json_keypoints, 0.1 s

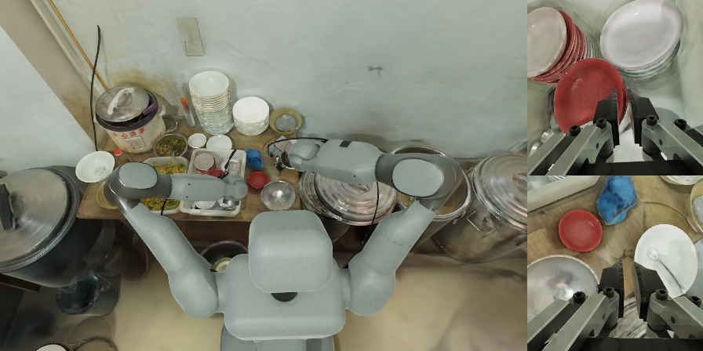R 516 -23 222, 50 18 -85, 74 -60 32, 12. L 531 210 77, 58 23 -78, -4 -95 -31, 9. Camera -144 43 1189, 52 0 -85, -3 -100 -1
{"right": {"points": [455.5, -43.7, 323.6, 504.1, -13.0, 217.1, 527.9, -32.2, 227.2]}, "left": {"points": [461.1, 183.1, 170.6, 530.4, 196.5, 72.5, 531.6, 224.0, 81.4]}}

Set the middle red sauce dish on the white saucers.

{"right": {"points": [455.4, -43.8, 323.6, 504.4, -13.3, 217.2, 527.5, -32.0, 227.0]}, "left": {"points": [464.0, 182.9, 166.6, 533.2, 201.0, 69.7, 534.0, 220.0, 75.9]}}
